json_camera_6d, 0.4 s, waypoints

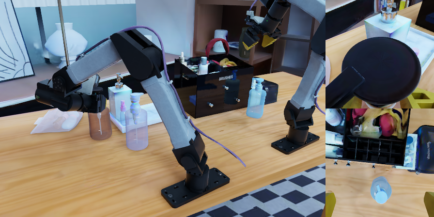R 383 -260 1073, -24 62 74, 85 -23 47, 93. L -236 -24 935, 26 -3 97, 96 11 -25, 35. Camera 503, 0 -91 -41
{"right": {"position": [0.383, -0.260, 1.073], "rotation": [-0.467, -0.747, 0.474, 0.850, -0.232, 0.472], "gripper": 0.093}, "left": {"position": [-0.236, -0.024, 0.935], "rotation": [0.100, -0.993, -0.056, 0.961, 0.111, -0.254], "gripper": 0.035}}

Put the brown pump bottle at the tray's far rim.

{"right": {"position": [0.383, -0.260, 1.073], "rotation": [-0.467, -0.747, 0.474, 0.851, -0.232, 0.472], "gripper": 0.093}, "left": {"position": [-0.234, -0.049, 0.925], "rotation": [0.099, -0.991, -0.087, 0.961, 0.118, -0.251], "gripper": 0.000}}
